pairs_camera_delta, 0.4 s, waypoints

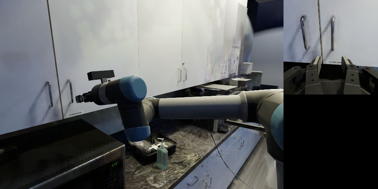R -229 14 659, -73 11 67, 65 -17 74, 38. Camera 729, 0 -97 -22

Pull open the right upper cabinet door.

position x=-9 y=-4 z=+9 rotation rx=+0.0 ry=+0.0 rz=-0.1 grip=-15
